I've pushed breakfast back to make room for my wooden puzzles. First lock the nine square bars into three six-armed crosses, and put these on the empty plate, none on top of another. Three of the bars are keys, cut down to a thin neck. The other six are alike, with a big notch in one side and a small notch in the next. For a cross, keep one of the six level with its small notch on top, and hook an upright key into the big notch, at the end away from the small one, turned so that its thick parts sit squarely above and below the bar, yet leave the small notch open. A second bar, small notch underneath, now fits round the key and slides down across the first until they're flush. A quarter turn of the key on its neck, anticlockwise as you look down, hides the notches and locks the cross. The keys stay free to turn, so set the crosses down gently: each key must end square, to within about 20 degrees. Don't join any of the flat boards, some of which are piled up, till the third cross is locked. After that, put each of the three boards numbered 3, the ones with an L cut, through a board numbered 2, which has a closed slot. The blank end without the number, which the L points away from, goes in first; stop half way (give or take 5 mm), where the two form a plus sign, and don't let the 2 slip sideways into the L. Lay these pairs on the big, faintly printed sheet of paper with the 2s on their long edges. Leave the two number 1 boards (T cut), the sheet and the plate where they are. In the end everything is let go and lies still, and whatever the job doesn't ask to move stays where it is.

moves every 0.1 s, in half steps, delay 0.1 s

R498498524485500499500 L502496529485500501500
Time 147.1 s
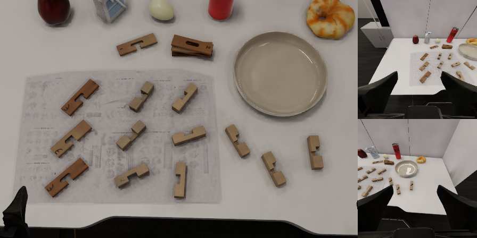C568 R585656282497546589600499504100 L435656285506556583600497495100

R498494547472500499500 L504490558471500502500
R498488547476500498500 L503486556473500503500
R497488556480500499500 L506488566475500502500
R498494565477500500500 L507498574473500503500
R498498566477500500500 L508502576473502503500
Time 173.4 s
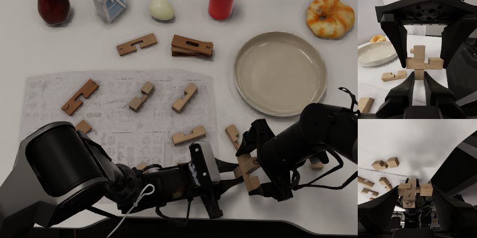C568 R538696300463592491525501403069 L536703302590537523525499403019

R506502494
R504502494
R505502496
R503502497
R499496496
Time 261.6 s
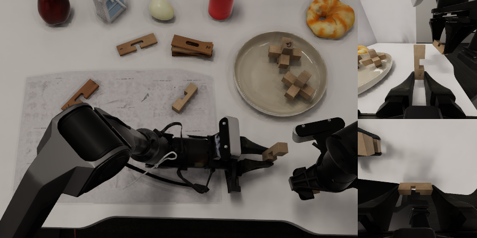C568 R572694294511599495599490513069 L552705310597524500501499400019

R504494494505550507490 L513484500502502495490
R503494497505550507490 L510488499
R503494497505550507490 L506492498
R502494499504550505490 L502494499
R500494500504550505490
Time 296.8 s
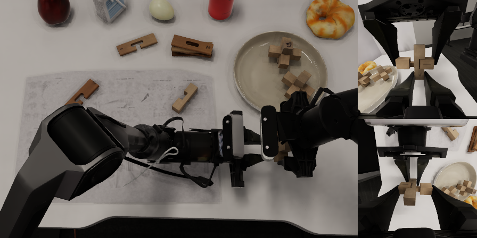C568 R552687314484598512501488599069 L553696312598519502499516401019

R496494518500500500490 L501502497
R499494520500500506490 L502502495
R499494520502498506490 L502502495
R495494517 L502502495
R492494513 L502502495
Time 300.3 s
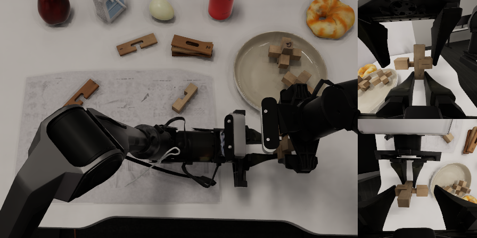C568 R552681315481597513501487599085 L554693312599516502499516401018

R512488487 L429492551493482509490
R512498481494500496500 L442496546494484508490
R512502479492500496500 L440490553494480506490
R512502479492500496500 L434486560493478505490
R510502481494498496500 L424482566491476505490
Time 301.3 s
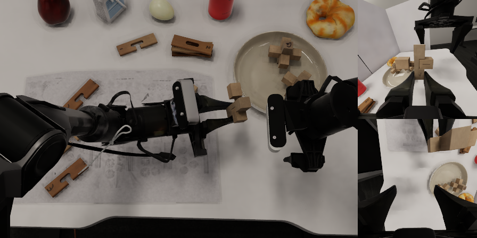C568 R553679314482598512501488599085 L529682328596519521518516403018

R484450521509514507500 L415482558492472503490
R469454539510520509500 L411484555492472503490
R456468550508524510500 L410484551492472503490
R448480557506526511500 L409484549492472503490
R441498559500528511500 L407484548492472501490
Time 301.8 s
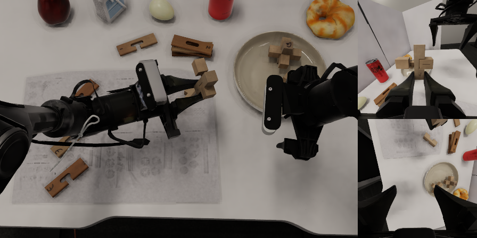C568 R548672320480596518516485598085 L514676337592519535532516407018

R436508563500528511500 L406484546494472500490
R432514565500528511500 L405484544494472500490
R430522561500526511500 L404484541494470500490
R430528559499526509500 L403484537494470500490
R429532557497524510500 L402484535494470500490
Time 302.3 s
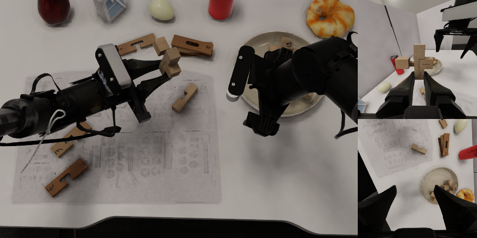C568 R538676330479596519533489594085 L500671344586518547545516412018

R430538553497524510500 L401484533494470500490
R430542548497522510500 L401486531494470500490
R431544546496522508500 L400486529494470500490
R432550541498520507505 L400486529496470499490
R435552538498518505505 L401484531496470499490
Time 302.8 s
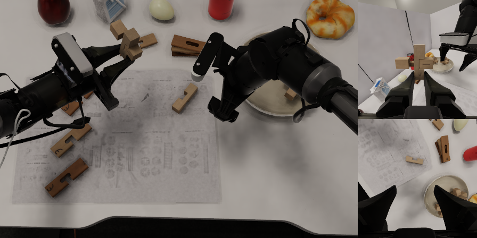C568 R524687339479596517549496587087 L481664349577517562559518421018

R440550534498516505500 L408486529496472499490
R453534528499512504500 L430492523496476499490
R459530523501510504500 L452500515496484499490
R463526522501508504500 L470508511493488498490
R465526521502506506500 L477510508493490498490
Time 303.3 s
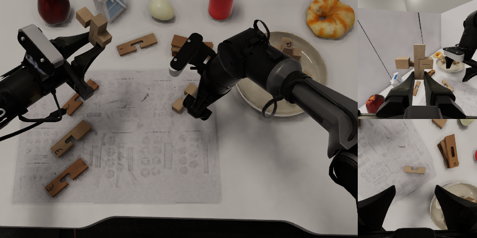C568 R517696343480597515557499582090 L471661352571517569566519427018

R470524517501504504500 L479508507493490498490
R471518515503504503500 L479508507493490498490
R473514514504504505500 L477510508493490498490
R475512513504504505500 L481508507495492498490
R476510515504502505500 L487504505497494497490
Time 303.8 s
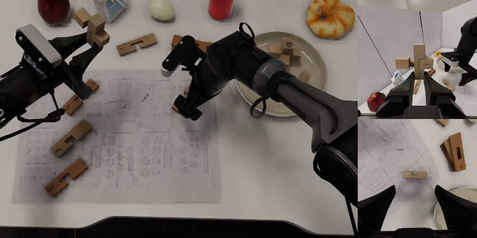C568 R514701344480597514559500580090 L469662353569518570568518429018

R475510513503502503500 L495502504
R476508511 L497502503
R480506509
R484502508
R486498509
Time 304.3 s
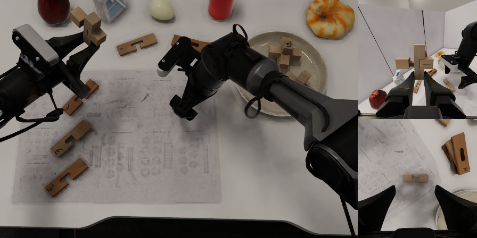C568 R513703345481597514560501580090 L468662353568518571569517430018

R486498509
R486498509
R487498507
R493498505
R497498503
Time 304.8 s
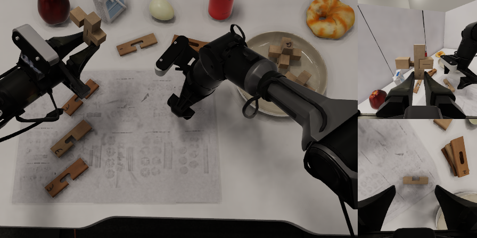C568 R511703346480597516560500580090 L468662353568518571569517430018

hold
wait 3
R495516504498502501500
R492530507
R492530507
R493528505
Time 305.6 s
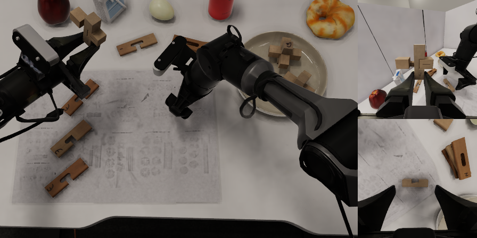C568 R510706347480597515561500580090 L468662353568518571569516430019

R493522505
R493518505
R492516503
R494512502
R494512502501500502494
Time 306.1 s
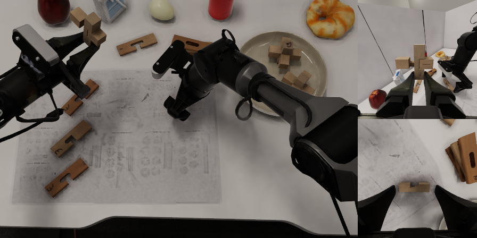C568 R509711348480597515561500579090 L468662353568518571569516430019

R494514502501500502494
R494514502
R496510499
R497504497
hold
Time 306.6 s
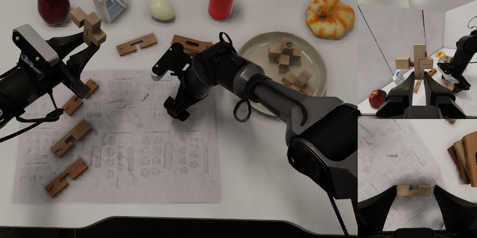C568 R509713348480597516561500579085 L468662353568518571569516430019

hold
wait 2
R497500499500500500473
R497498499500500500473
R500498500500500500486
R500500500500500500489
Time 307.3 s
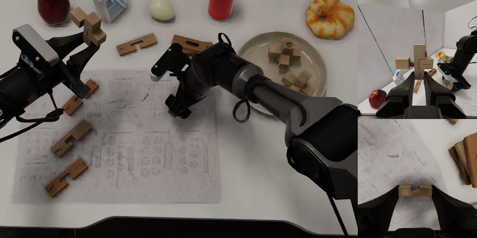C568 R508713348480597516560500580069 L468662353568518571569516430019

R500500500500500500489
R500500500500500500489
R500498500
R500496500
R500486500
R500478500
R518450496
R533424492
R567414485502494499490
R599422480501492497490
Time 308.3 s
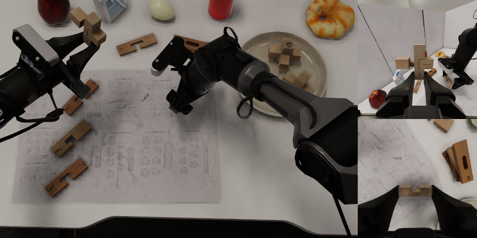C568 R511702348478596518560499580069 L468662353568518571569516430019

R607446479501490496490
R601462481498492494490
R591470482498490494490
R589476483499490496490
R591480482499490496490
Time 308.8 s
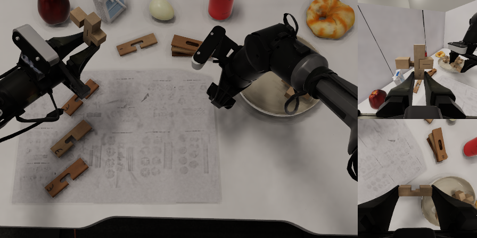C568 R531692346479596518555496583069 L468662353568518571569516430019

R591484482499492496490
R591488482499492496490
R591492480499490496490
R593496480498490494490
R593500480496490495490
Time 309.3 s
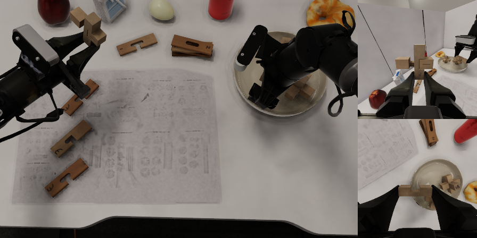C568 R549689344480596519550494586069 L468662353568518571569516430019

R590502478497490497490
R589504477497488497490
R589508475497488497490
R587512475495488498490
R587516477496488499490
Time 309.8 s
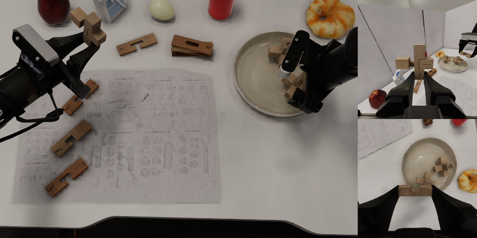C568 R566689342481596519545492589069 L468662353568518571569516430019

R584522479496486499490
R582528479494486500490
R580532480494484502490
R573550485491484503490
R564562490489482504490
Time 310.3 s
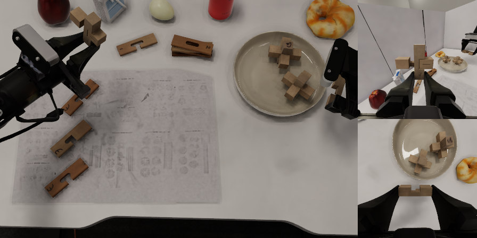C568 R585693341481597517537491592069 L468662353568518571569516430019

R553564494487484507490
R535544498491488505490
R521540499493492505490
R510540499493494505490
R506540500493494505490
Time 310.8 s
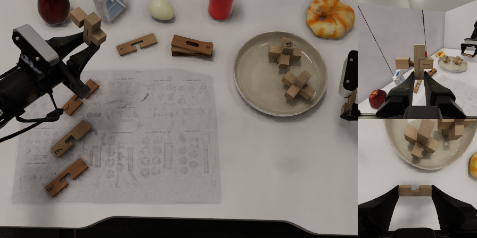C568 R594703341478597510529496596069 L468662353568518571569516430019

R507536502495496504490
R507530502
R507522502
R504518501
R504518499
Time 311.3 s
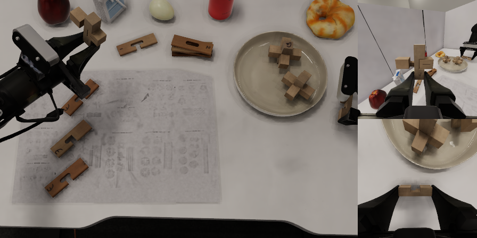C568 R594710341476597507527499596069 L468662353568518571569516430019

R502520499
R501518497
R502516495
R502516495
R502514493
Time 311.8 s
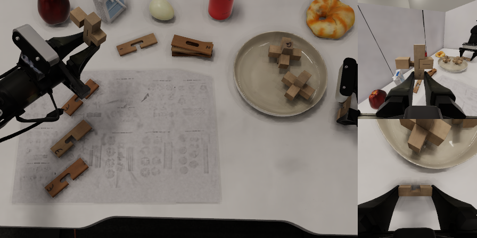C568 R595712342476597508527498596069 L468662353568518571569516430019

R501510491
R499508492
R499508492
R501508491
R501508491
R499506492
R500504494
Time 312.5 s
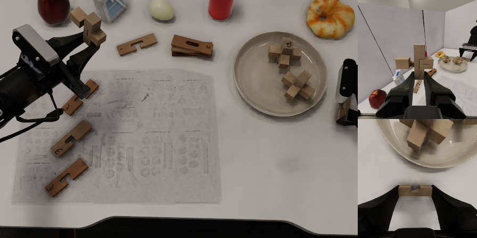C568 R595713342476597508527499596069 L468662353568518571569516430019

R499502496
hold
hold
hold
R499500498498498501523 L520510480496508501490
R499500498500498500523 L541522460492514501490
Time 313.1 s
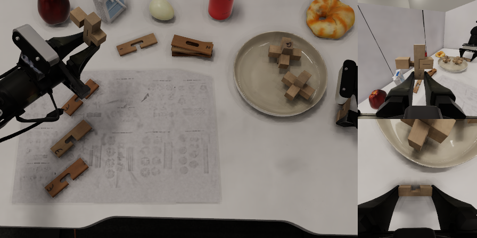C568 R595713341476597508527499596076 L468662353568518571569516430019

R500500500500498500515 L554532444487518500490
L546522456492516501490
R500496500 L554518462494520502490
R500494500 L565518462494524502490
R502492499 L578526457494528500490
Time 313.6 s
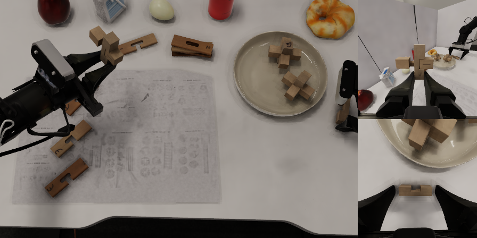C568 R595713341475597507527499596091 L478668345575522562561511422019

R502492499 L557522469494520500490
R502486499 L557522469494522502490
R500480500 L566522464494524502490
R503474501 L579524459494528502490
R503476503 L558514473498522501490
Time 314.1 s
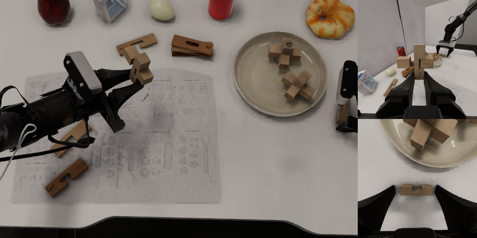C568 R595712341475597506526500596091 L491674337584526548548505412019

R503478503498510501500 L556514473500522500490
R504478505496520501500 L563516469500524500490
R504476505494528500500 L577518460498530501490
R506480506497522499500 L558510471501522502490
R506480504497522499500 L557510469501522502490
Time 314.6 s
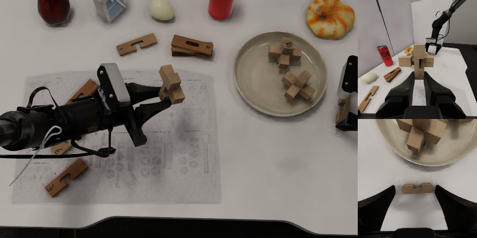C568 R595710341474596506537504593091 L502678331590528535536503407019

R504480505496524499500 L564514464501524502490
R505480502494528500500 L576522456500528500490
R505482502496522499500 L556516467500522500490
R504482505496522499500 L556514465502522499490
R506482506496524501500 L561514461502524499490
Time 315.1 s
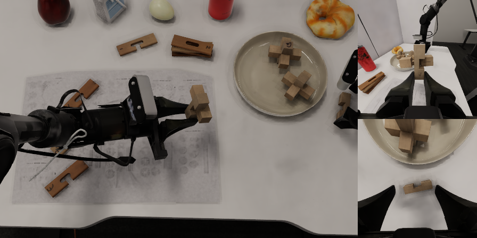C568 R595709340474596506553509585091 L514683324594529520521500402019

R506480506496528501500 L572516453502528499490
R506482504497520499500 L553510464502522499490
R504482505496522499500 L554512462502522499490
R504484505496524499500 L559514456504524499490
R504482505494528500500 L570518447504526499490
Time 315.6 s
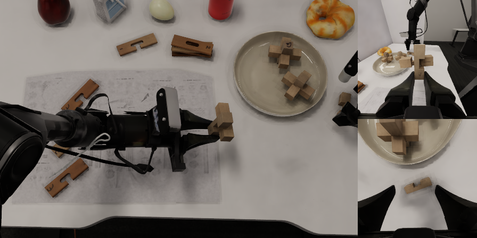C568 R595707340474596506566513574091 L526687316595529506507499400019

R504484505497522499500 L552512460504520499490
R504484505497522499500 L552512460504520499490
R504484505496524499500 L559514456503522497490
R504486505494528500500 L568518446503526497490
R504486505496520499500 L550512457503520497490
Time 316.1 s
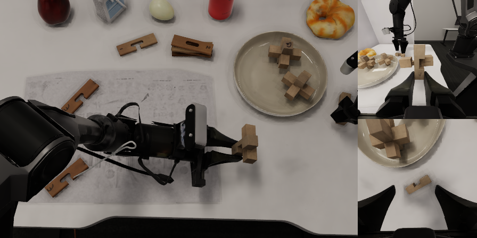C568 R595706340474596506577517562091 L536692308596529494495498400019

R504486505498522501500 L551512458505520496490
R504486505497524499500 L559514456505522496490
R504486505496528499500 L568518448507524495490
R504488505496522499500 L550512457505520496490
R503488503496520499500 L549512464507518495490
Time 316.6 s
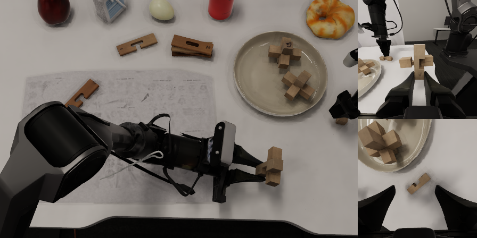C568 R595706341474596507587520544091 L548697298594528481480500402019

R504488505497520499500 L551510469506516494490
R504488505497520499500 L553510470507516491490
R504488505497518499500 L547506471508514493490
R504488505499514498500 L540504475506512494490
R504488505499510498500 L531500480506510494490
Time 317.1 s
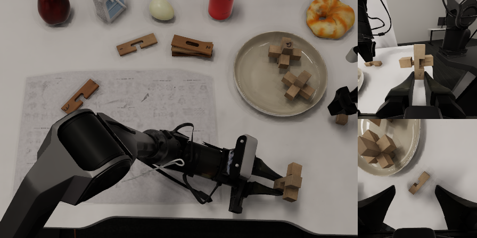C568 R595706341474596506592523532091 L556701294593526474473503404019

R504488505497520499500 L521496488505508496490
R504488505494532500500 L512494492503506497490
R504488505490544501500 L508490493503504497490
R504488505490548501500 L508492493
R505490507490548501500 L508492493
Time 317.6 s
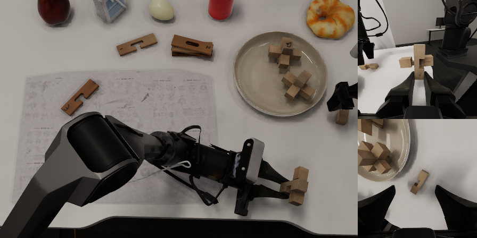C568 R595705340474596506596525509091 L558702293593525473471504404019

R506490506490548501500 L508492493
R505492507490548501500 L506492494
R505492507490548501500 L503494497
R505494507490548501500 L501496497
R505494507490548501500
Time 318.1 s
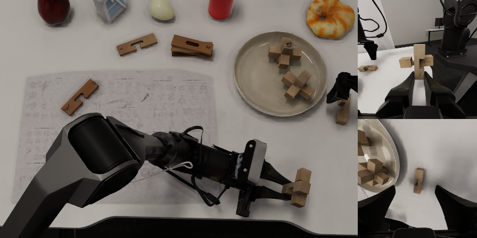C568 R595706340474596506593527474091 L559701292593525472470505405019

R505496507490548501500
R505498507490548501500
R505500507490548501500
R506500506490548501500
R505502507490548501500
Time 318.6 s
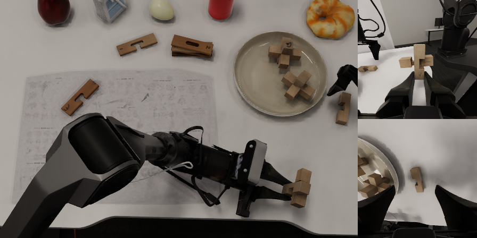C568 R596706340474596506578524443091 L559701292593525472470505405019

R504504505490548501500
R504504505490550501500
R504506505490550501500
R504506505488550502500
R501508504488550502500
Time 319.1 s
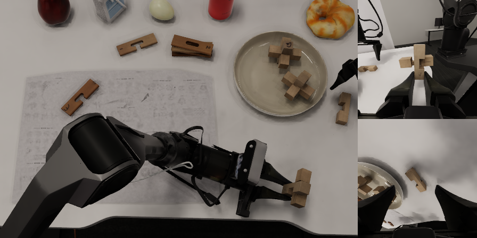C568 R596706340475597506554519418091 L559701292593525472470505405019

R501508504489550504500
R501506504491548503500
R501506504490548501500
R501506504488550502500
R501506504489550504500
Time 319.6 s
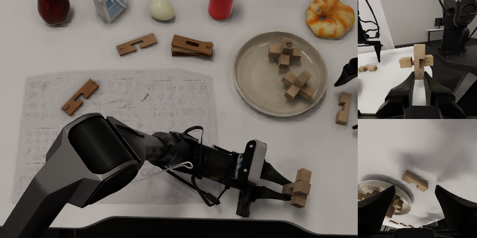C568 R596707340475597506523512403091 L559701292593525472470505405019

R501504504489550504500
R501504504488550502500
R501504504488552502500
R501502504488550502500
R501502504490550501500
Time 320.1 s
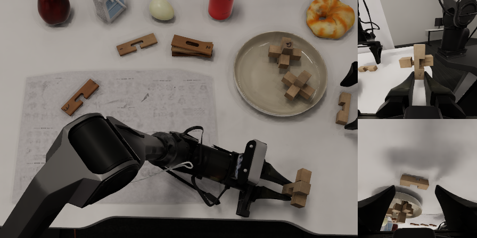C568 R596708340474597506488503401091 L559701292593525472470505405019

R501502504494534502500
R501502504498518501500
hold
hold
hold
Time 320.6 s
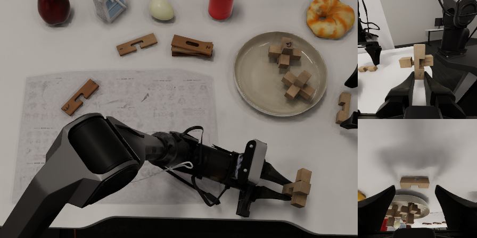C568 R596708341475597507474500403091 L559701292593524472470505405019

R482484485497500499500 L495494521503492497490
R463468467497496497500 L491488541504484494490
R454458461497496497500 L489486553506478492490
R446448462499492496500 L484488561504474492490
R445444460501490496500 L479492567506472492490
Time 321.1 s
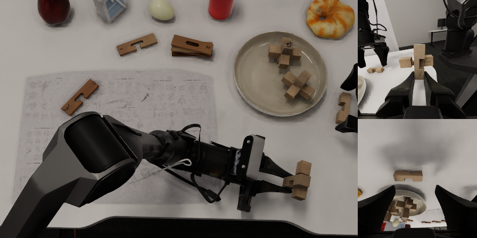C568 R590703336476597506474500403091 L558698298596521480478510403019

R449448459501490496500 L479492561504474494490
R448448457501490496500 L477492561506474494490
R446448456501488496500 L475492562506472494490
R451450458502490495500 L474494558507474495490
R450450456502488495500 L481500541504482499490
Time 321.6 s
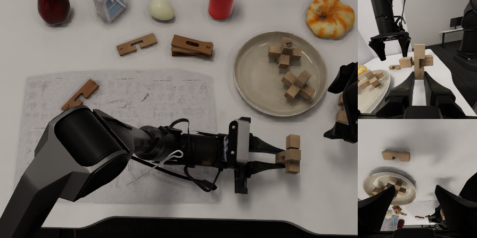C568 R579692329478597508480503402091 L555696309599516497495516401019

R449450452502488495500 L487504524500490500490
R453454453502488495500 L491506512498494501490
R452456449502488495500 L492506507
R455458450502490495500 L490508508
R458462453502490495500 L492508507
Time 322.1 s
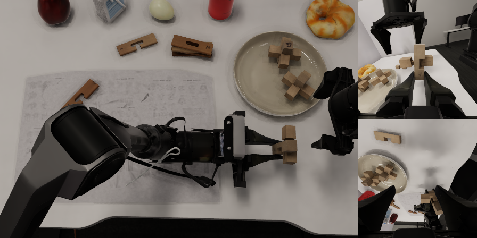C568 R568683320479597510486507401091 L554695311599516500498517402019

R470472464501492496500 L494506506
R475484471498492494500 L496504506
R475492477495492493500 L497504503
R476494479495492493500
R479494482496494495500
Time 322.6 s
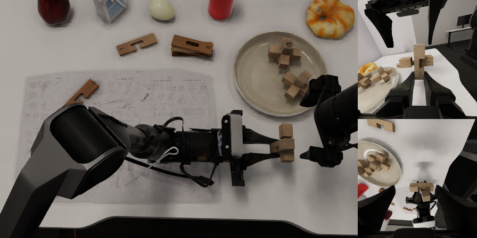C568 R561680315481598508491506401091 L554696312599516502499516401019

R483494487498494494500
R486492490498494494500
R487492492498494494500
R487490492499494496500
R487492494499494496500
